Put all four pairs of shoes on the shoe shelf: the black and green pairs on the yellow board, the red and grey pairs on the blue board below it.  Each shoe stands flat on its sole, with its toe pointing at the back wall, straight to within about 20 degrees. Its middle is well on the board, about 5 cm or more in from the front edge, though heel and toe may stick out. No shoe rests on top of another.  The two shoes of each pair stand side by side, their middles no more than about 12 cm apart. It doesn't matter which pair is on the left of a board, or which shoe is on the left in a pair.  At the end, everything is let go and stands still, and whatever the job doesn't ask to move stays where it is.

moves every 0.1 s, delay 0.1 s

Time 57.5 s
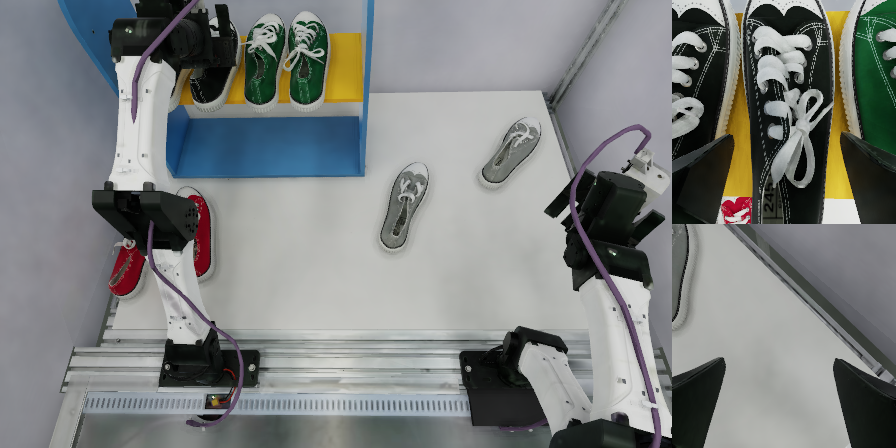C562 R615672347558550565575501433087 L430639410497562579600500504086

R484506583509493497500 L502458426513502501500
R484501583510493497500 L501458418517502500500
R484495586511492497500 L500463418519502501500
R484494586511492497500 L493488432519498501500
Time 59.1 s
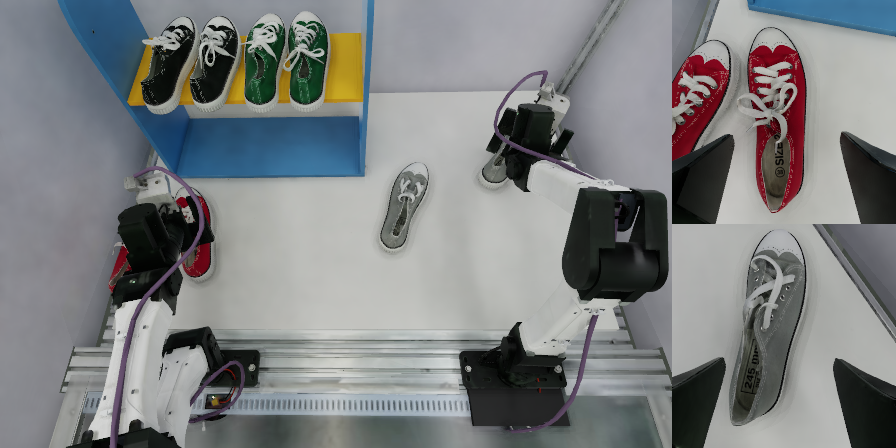C562 R603688399544548576587499450087 L412684343476548584596499527086

R497494506 L498504499504500502500
R499497503 L499500502504500502500
L499499502503500502500
R500502499 L499500501503500502500
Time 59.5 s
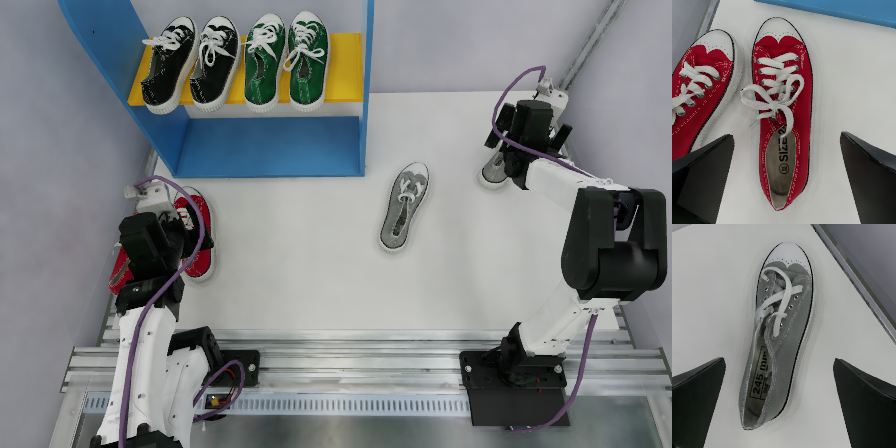C562 R602686401543546578587500451087 L411685342476547585596499528086

hold
hold
hold
hold
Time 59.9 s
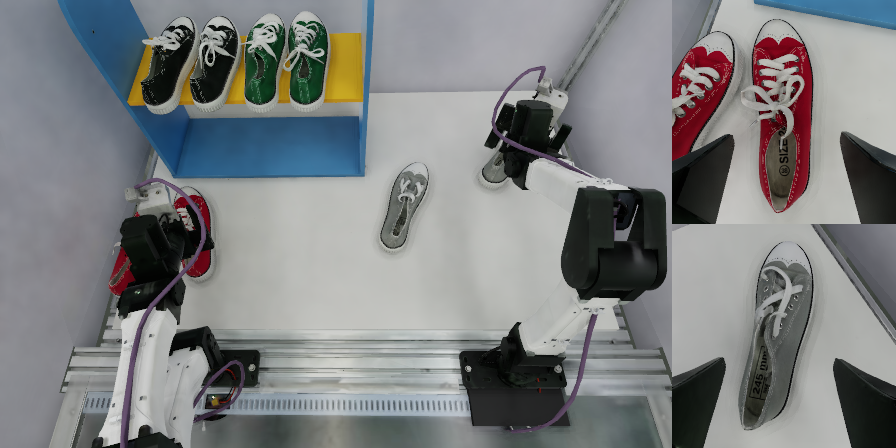C562 R602686401543546578587500451087 L411685342476545586596500527086

hold
hold
hold
hold
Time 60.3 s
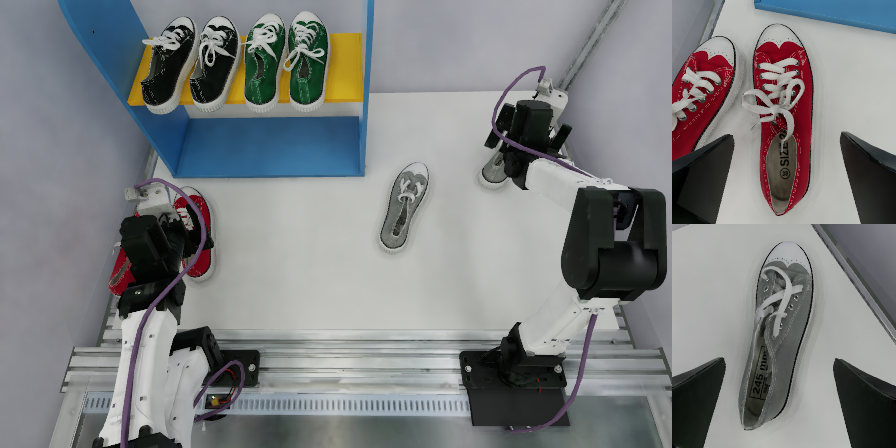C562 R602686401543546578587500451087 L411685343476545586596500527086

R504509511492499504500 L496508510496499499500
R508516523485498507500 L492514520493498498500
R511523533489499507500 L489524528491497497500
R514532530495500506500 L488529532491497497500
R513548511497502504500 L489521529500497499500
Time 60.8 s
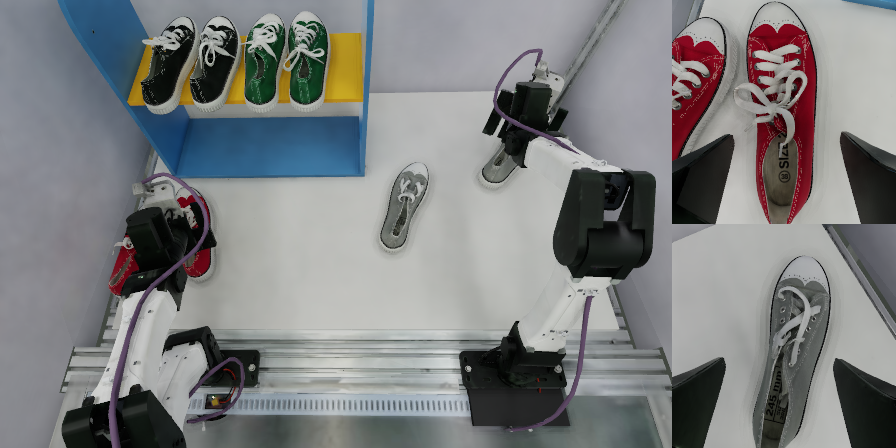C562 R603689412540552576589500454087 L410697346478559578596501527086

R509552505500502503500 L490515527508497501500
R506546499500502502500 L493518514506497501500
R504545491497502502500 L497531498498497499500
R504531490497502502500 L498523495497498498500
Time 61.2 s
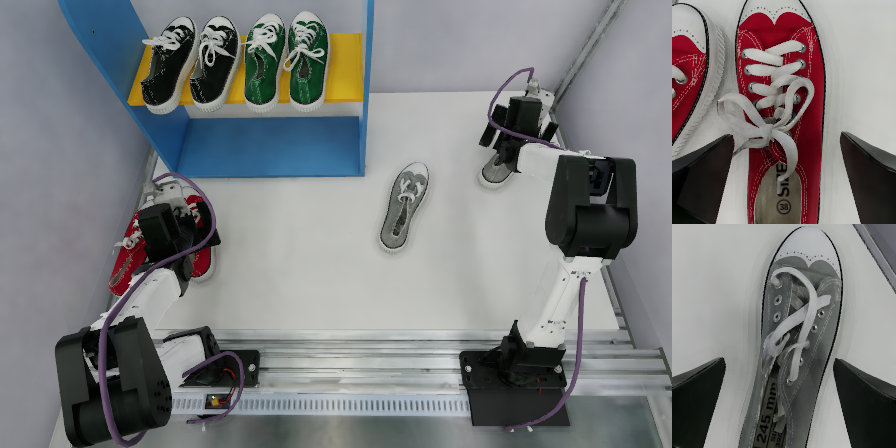C562 R604704412539555573588499453087 L409706349477559577596501528086

R504518492499502502500 L498510499
R505508494 L497500502
R505505495 L497498503
R505506494 L497500501
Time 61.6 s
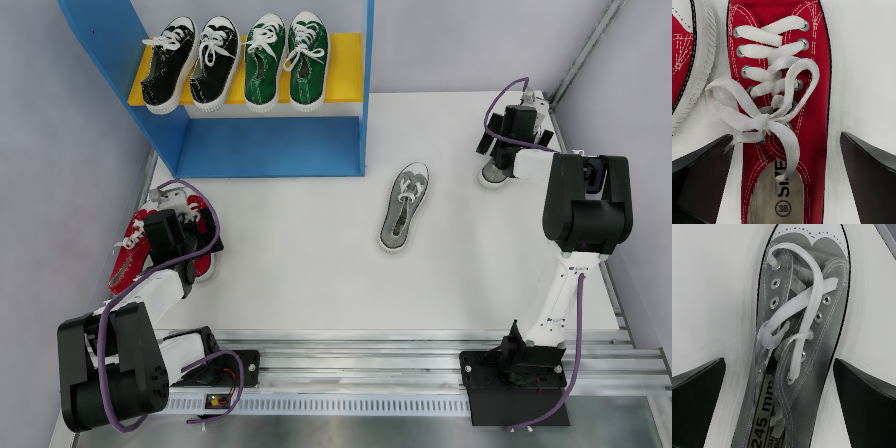C562 R604707412539556573588499453087 L409708349477560577596501528086

R504507493 L498501500
R504506493 L498501500
R503503496
R503500498
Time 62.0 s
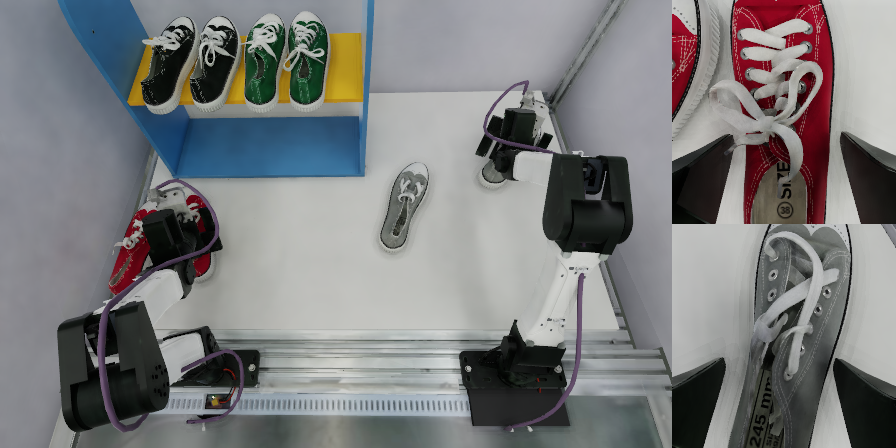C562 R604709411539557573588500453087 L409708349477560577596501529086

R502499499
hold
hold
hold
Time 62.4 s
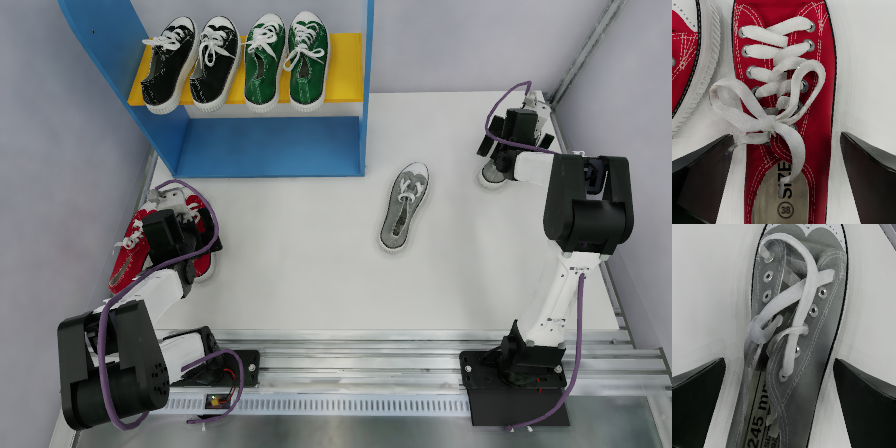C562 R605709411539556573588501452087 L408709349476560577596500529086

R500500498499500499460 L500499501500499500460
R500500499499500499460 L500499501500499500460
R500500499499500500460 L500499501500500500460
R499498500500499500460 L499499500499500501460
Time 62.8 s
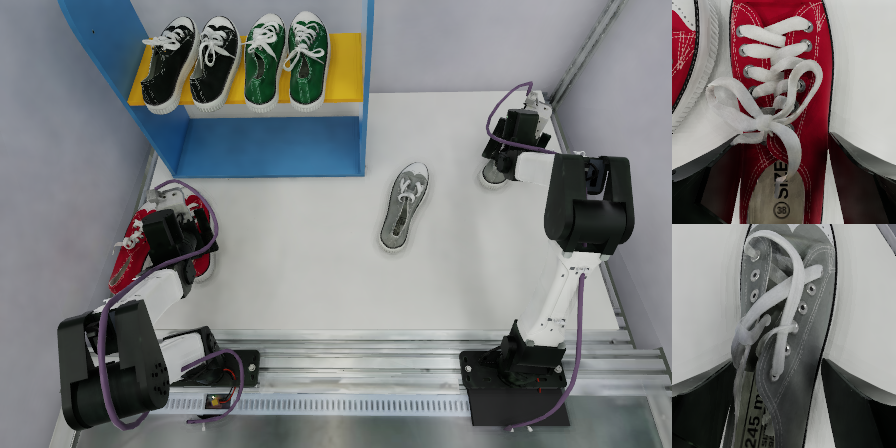C562 R605709410540557572587500451066 L409709349477560577596499530066

R499499500499499500460 L499499500499500501460
R499499500499499500460 L499499500499500501460
R499487494497499500490 L502487497497501500490
R498476488494499500490 L504476493494502499490
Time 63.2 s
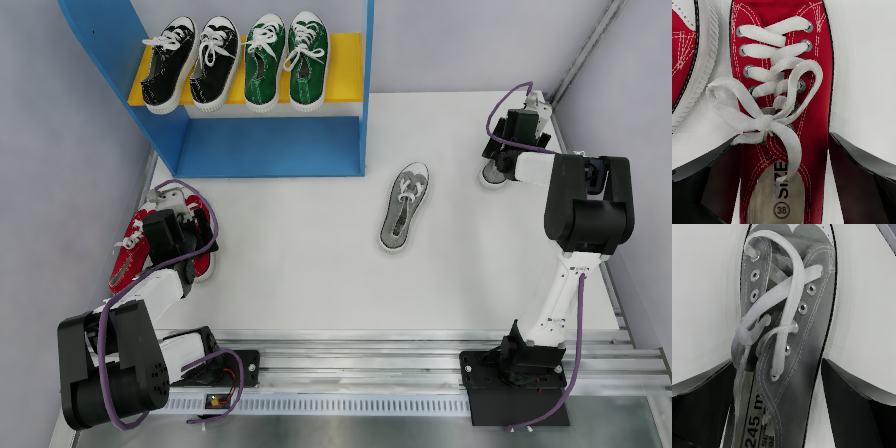C562 R605709410540557572587500451066 L409709349477561576595499530066

R489455478495498500490 L507461500501514500490
R480434472498496499490 L508449510510526501490
R462428467506492498490 L503452518517531503490
R445430467513488498490 L500459521519531504490
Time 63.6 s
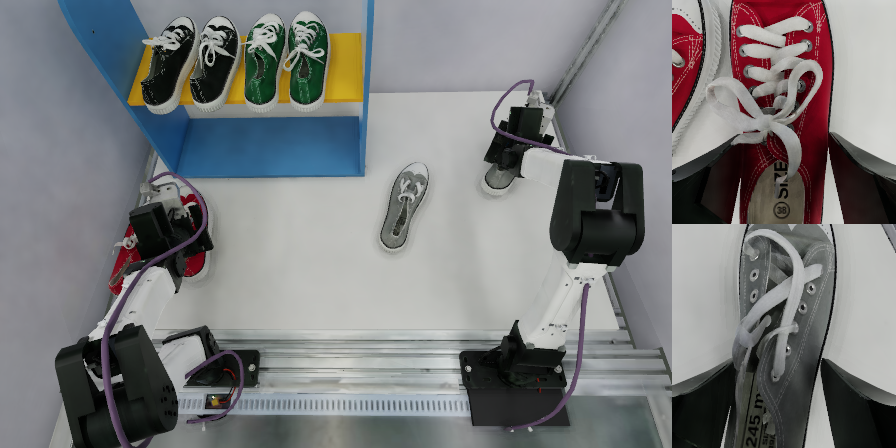C562 R603704402538565566588496453065 L408702347484563576597498523066

R434446460513486498490 L500470519517525504490
R433462456510486498490 L499476517514520504490
R437470453508488498490 L499477517513513504490
R442471451508490498490 L497476517512508505490
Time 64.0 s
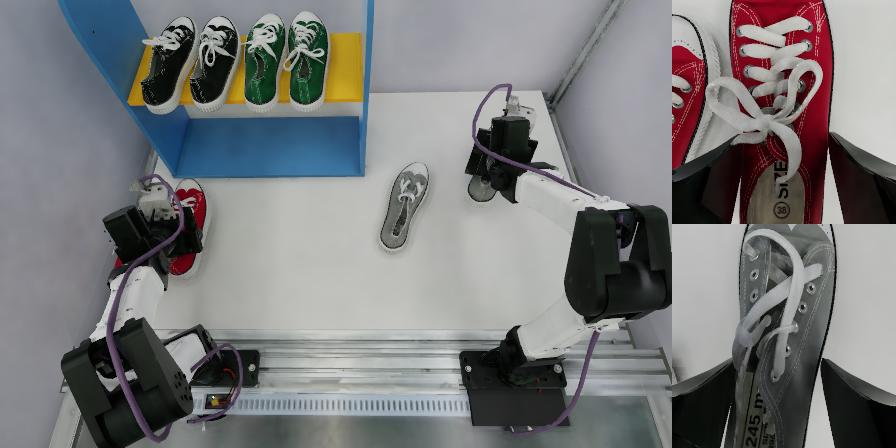C562 R582692386525562575595498470065 L407700347497560580600495508066

R444468453509492498490 L498474517512506505490
R444466454511492499490 L498474517512506505490
R441467460512491500490 L498474517512506505490
R438469463512491500490 L498474517512506505490
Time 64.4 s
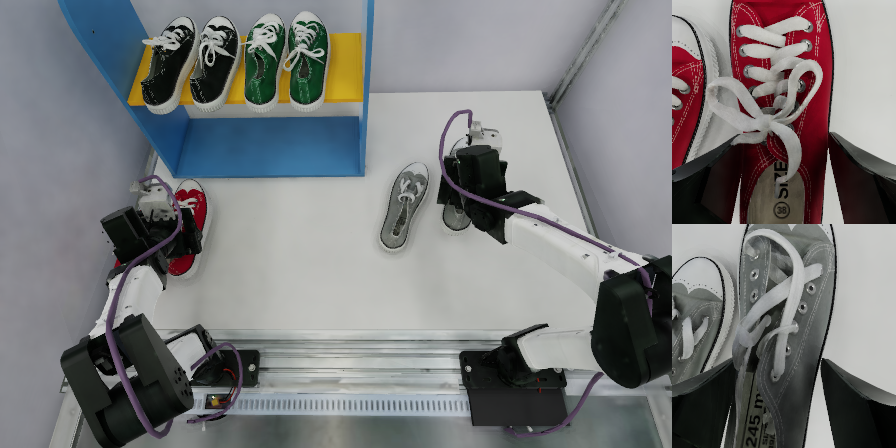C562 R559687365510560580599497490065 L407700347498560580600495506066

R431472473512490501490 L498474517512506505490
R424473482512490503490 L498474517512506505490
R418474493512488504490 L498476516511505504490
R411473505512487506490 L498480513509503504490
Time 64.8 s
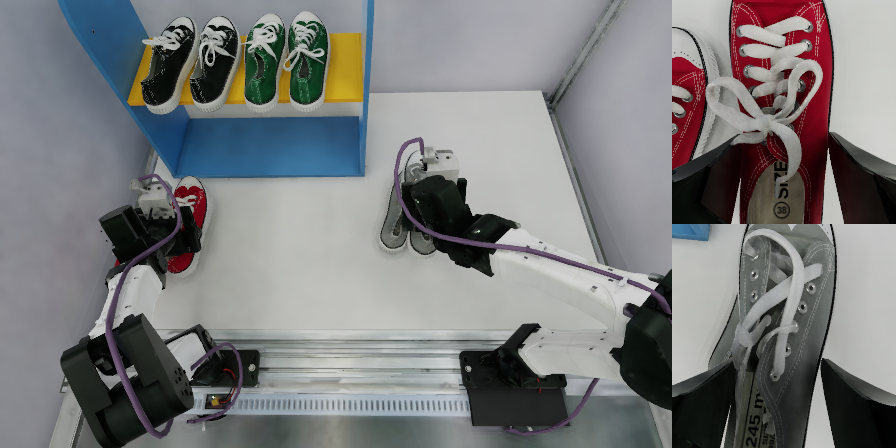C562 R535685353493557582599496512065 L407697350500556583600497502066

R407472513513487507490 L498487508507502503490
R404471517514486509490 L499493504504501502490
R405477518513492509490 L500497501
R407483517512498508490
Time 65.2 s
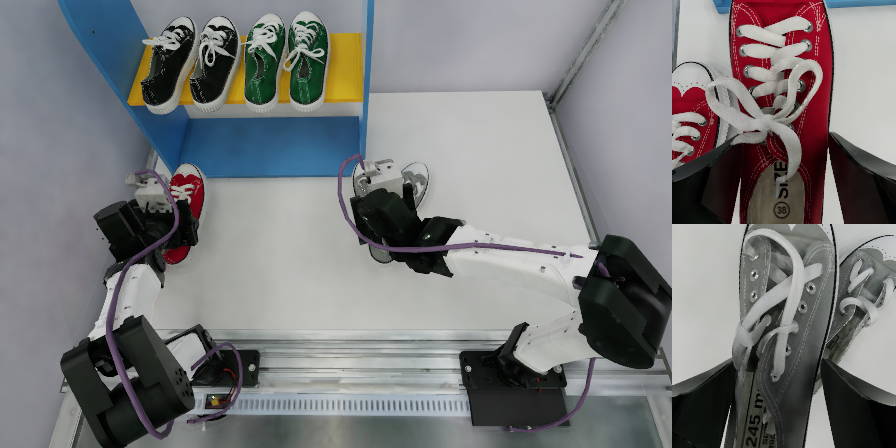C562 R510688352479557579595494530065 L406693352500550586600500500066

R407492516511502508490 L500503497
R409499514510505508490 L500504497
R419500514510506509490 L500504497
R427497514509506509490 L500505497
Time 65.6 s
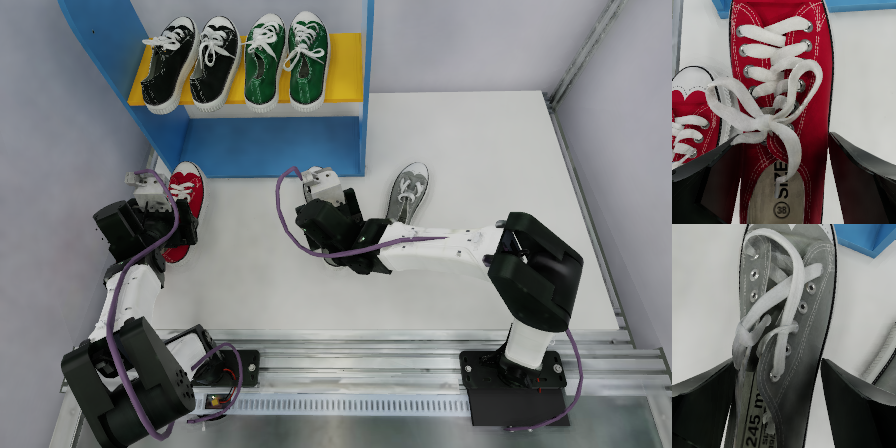C562 R483696352475557578593492535065 L406693352500550587600500500066

R444490513509506509490 L500504497
R454483513509506509490 L501504497
R472478512509506508490 L501505498
R483476511509507507490 L501504498
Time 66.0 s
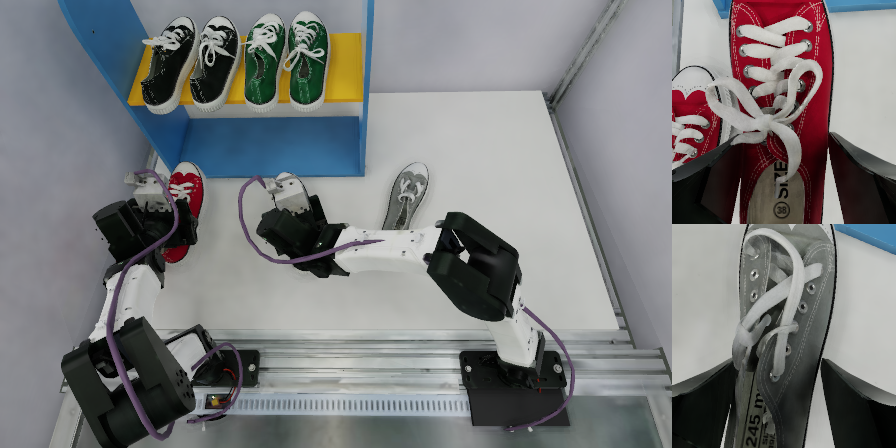C562 R469700352473556578593494536065 L406693352500550587600500500066

R491476510508507506490 L501505498
R492476510508506506490 L501504498
R491477509508506507490 L501504498
R490477509508506507490 L501504498
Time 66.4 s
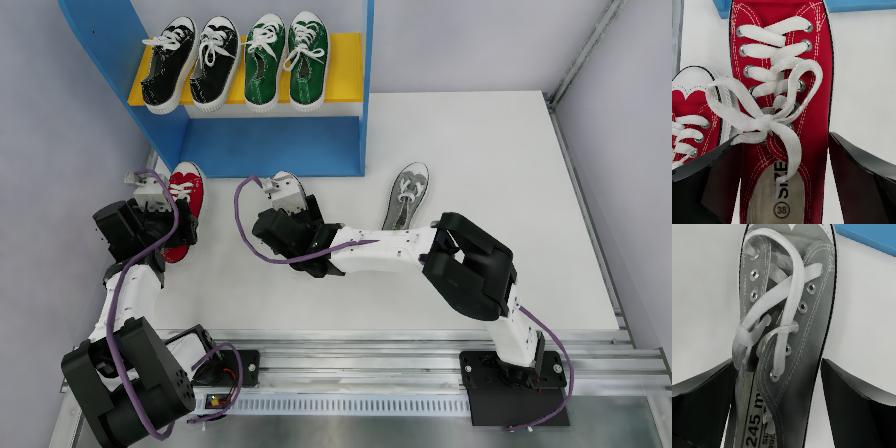C562 R469700353474555579594494535065 L406693352500550587600500500066

R490478509507505507490 L501504498
R492482507506504506490 L501504498
R495489505504503504490 L501504498
R499497503502502502490 L501503498
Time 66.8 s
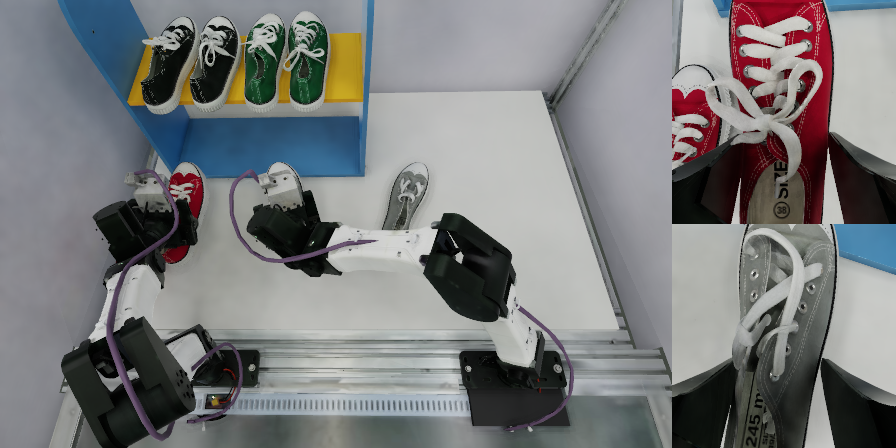C562 R467694355475549583595497531065 L406693352500550586600500500066

L500502499
hold
R500502499
R500502499
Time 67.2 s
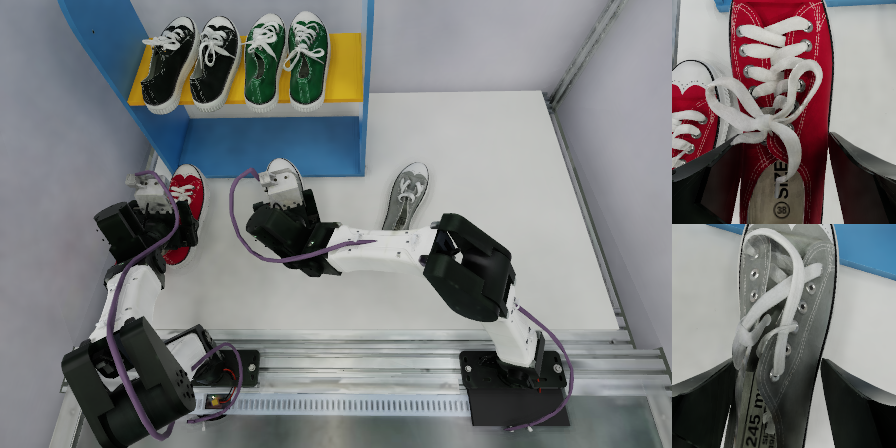C562 R467694355475548584596498529065 L406694352500551586600500500066

R500502499
R500502499
R500502499
R500502499
R500502499
R500502499
R499505513499498500490 L497498513502498501490
R497508526 L494496525504497502490
R499514545 L494498540505497502490
R501516560 L495496552506497502490
R506516568500500500490 L494492560508498502490
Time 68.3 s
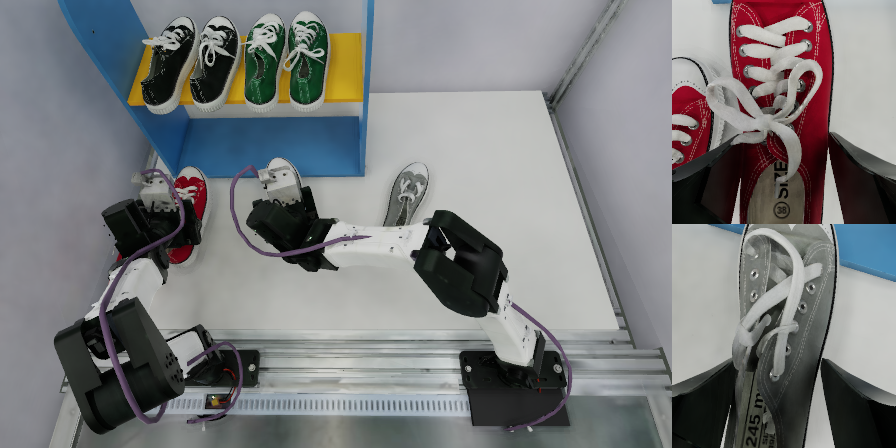C562 R466699363476549583596497529065 L407700356500556583600498501066

R506515567500500500490 L493488564509498503490
R501510556 L493488564509498503490
R498506545500498500490 L495491562508498502490
R494501535499497500490 L496492558507498501490
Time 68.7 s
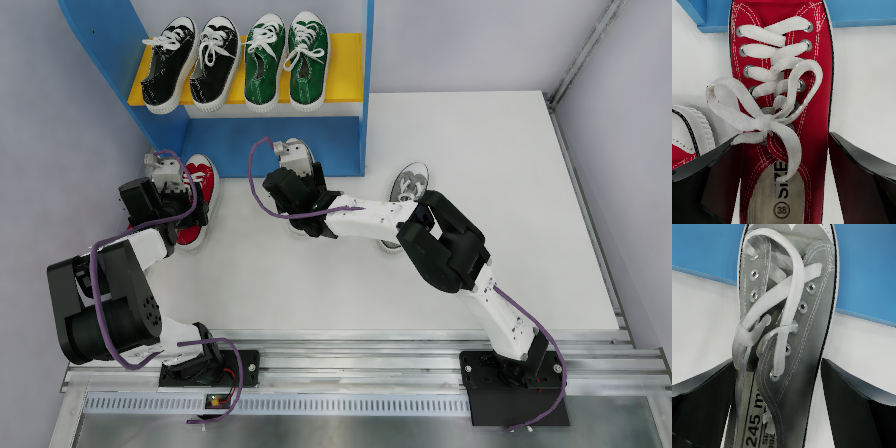C562 R470706383481551584597496524065 L406704371500556583600499500066

R493498531499497500490 L497494554506498501490
R496498530498497499490 L497492550506498501490
R500500529498498498490 L498490547505498501490
R501502528498497497490 L498488545505498501490
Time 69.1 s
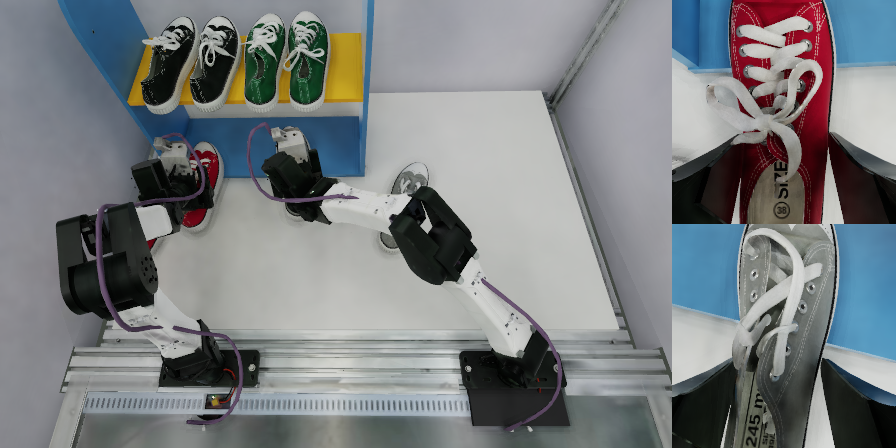C562 R467705391480549585597498524065 L406706382500556583600499500066

R502503527497497497490 L498489544504498500490
R502502525497497497490 L499490542504498500490
R501500523497497498490 L499491540503498500490
R501499520498497498490 L500492538
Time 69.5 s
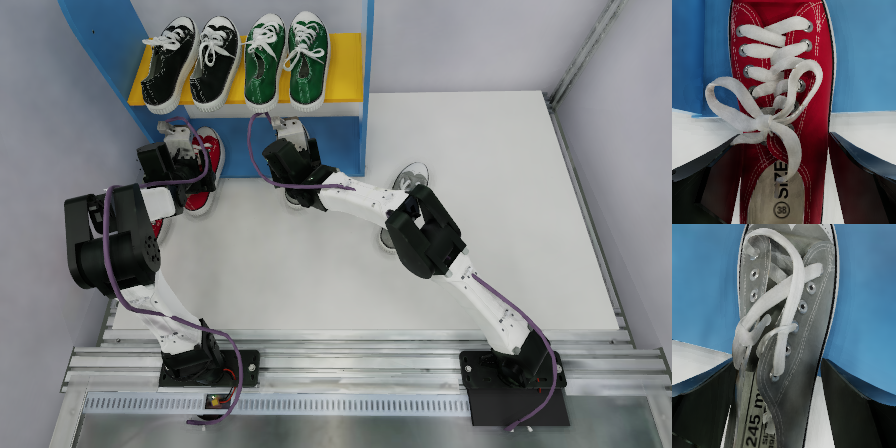C562 R466706400481550584597498524065 L406706393500554584600499500066

R501499519498497498490 L500493537
R500499516498497498490 L500492534
R501499515498497498490 L500492531
R503498514498497498490 L501491526
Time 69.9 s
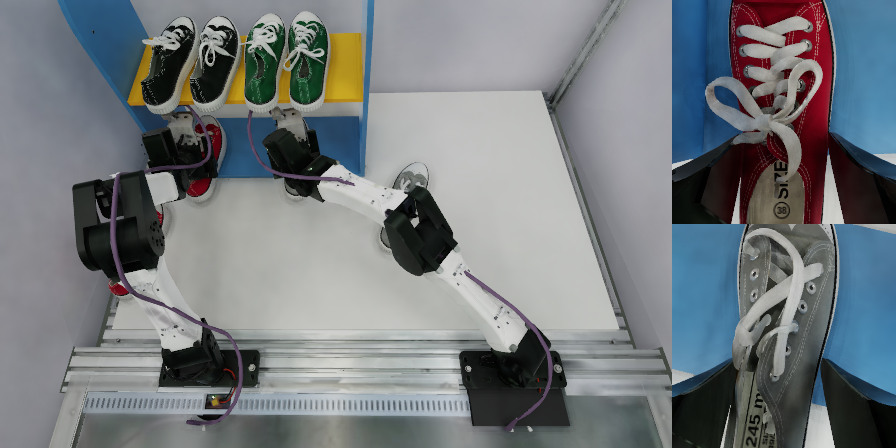C562 R465706405481550585597498523065 L405706403500554584600500500066

R503497514498497498490 L501490523502499500490
R502496511499497499490 L501490518
R502495509500498500490 L501490513
R504497505 L500490510
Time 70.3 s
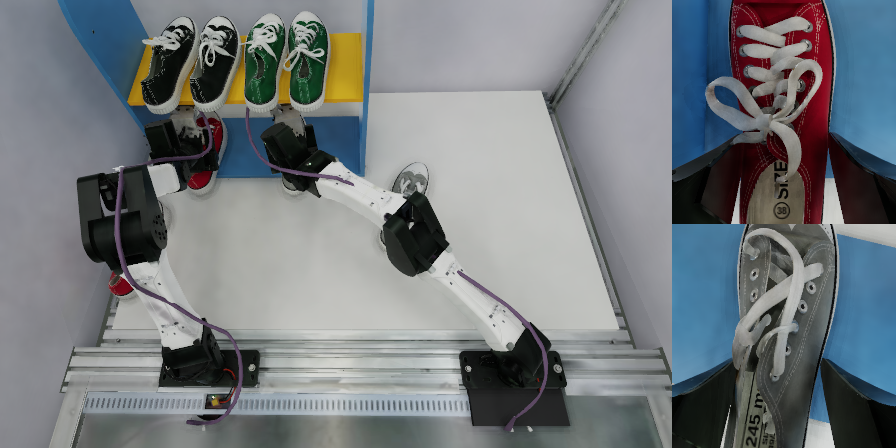C562 R464706409480549585597498524065 L405705407500554584600500500066

R503496504 L501490510
R502495504500498500522 L501490510503499500519
R502495504500498500522 L500490510503499500519
R502495504500498500521 L501490509503499500518
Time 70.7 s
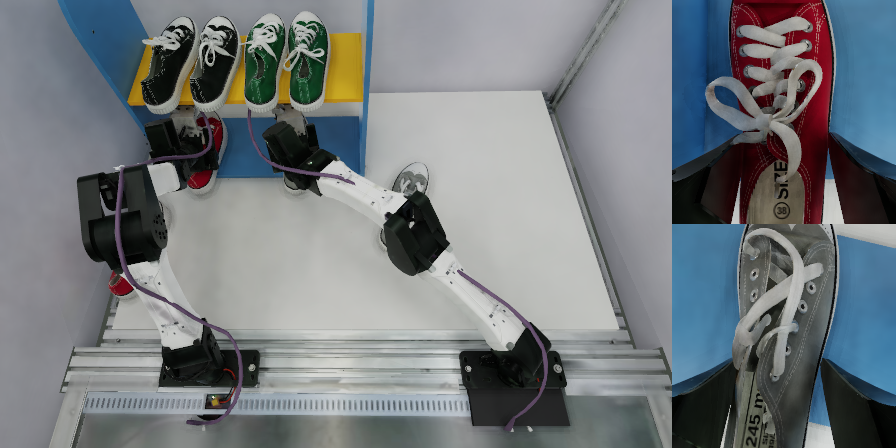C562 R464704410480548586597499523084 L405703409500552585600500500082

R503503500498497498500 L501498503
R503508497496497497500 L501510495497499499500
R503508496496498498500 L501513492496500499500
R503507496497498498500 L500513492496500499500
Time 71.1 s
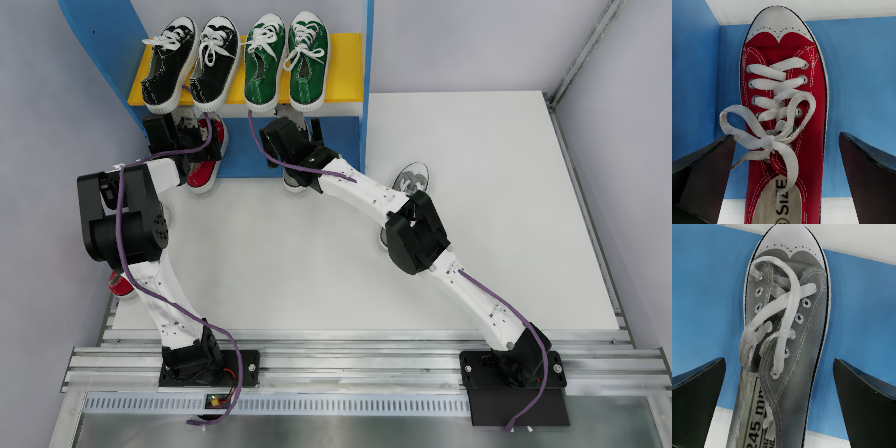C562 R464703411479547586597500524086 L405700412499548588600500501084

R505496495496500497500 L501503493498500499500
R507485493496500497500 L501494493500500499500
R503476497499501500500 L500494493
R499479501501501502500 L500494494
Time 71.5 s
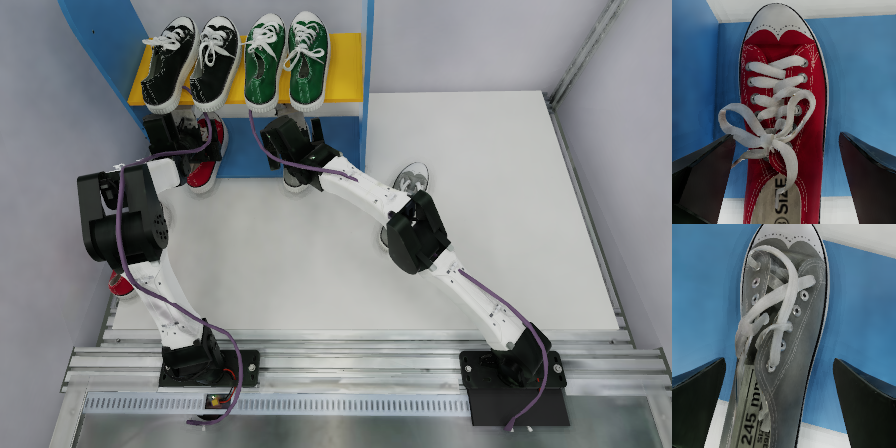C562 R465702410479550584597498525086 L406700411499549587600500501084

R499484501 L500493490499500500500
R498489502502501502500 L500492486
R497492499501501503500 L500491482498500500500
R497492494500502504500 L500488480498500500500
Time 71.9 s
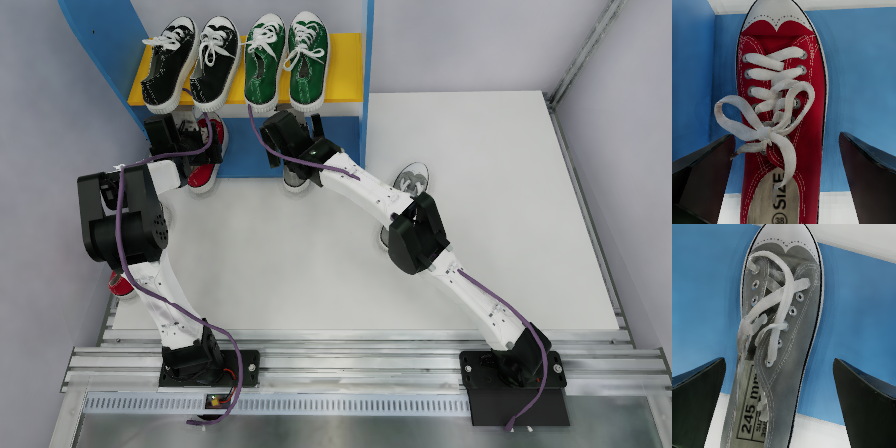C562 R466700409480552583597497526086 L406702409500551586600499501084

R497492490499502504500 L500485479498501501500
R497489485499502504500 L500487476497501501500
R495479483500502506500 L499489473496501501500
R494476480501501505500 L498491471496501501500
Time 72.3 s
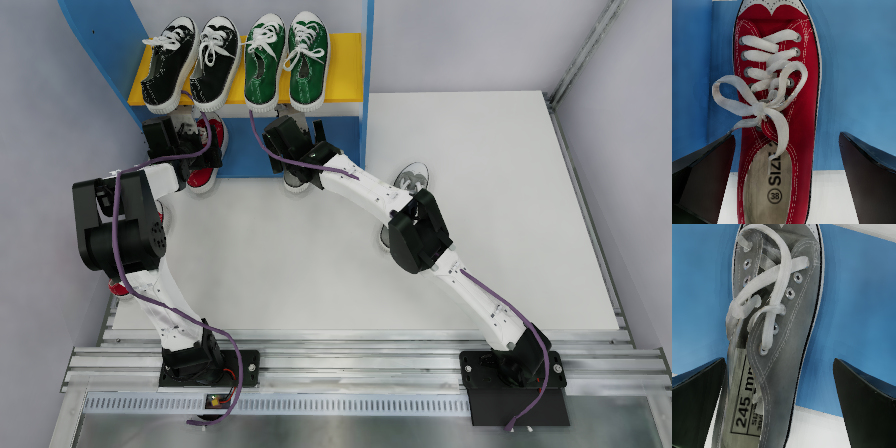C562 R468704407481556581597496525086 L407700405500552585600499501084

R495477479501502505500 L496492467497501501500
R495480479501503505500 L495492464
R496481474502508506500 L495492456500502502500
R498481469503513507500 L496491451502503502500
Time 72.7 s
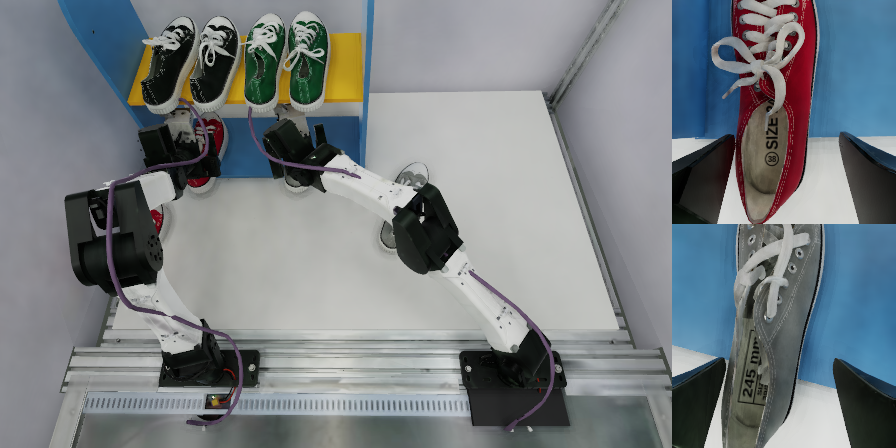C562 R469702401481559579597496526086 L407700396499556583600498502084

R500479455506515508500 L499493440503504502500
R500477443509515509500 L500493435504505502500
R504474430510513507500 L501488431504505501500
R505468424511511507500 L502483431503505500500
